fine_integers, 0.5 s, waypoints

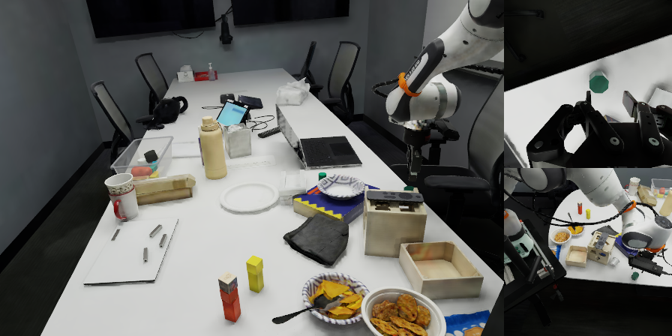R 469 -503 96, 0 0 -100, -48 88 0, 53. Camera 86 540 625, 68 -61 -42, -70 -71 -8
46928,-50283,9560,7784,-30432,-47,5255

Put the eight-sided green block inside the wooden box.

46938,-51085,7569,7528,-30496,-40,5294
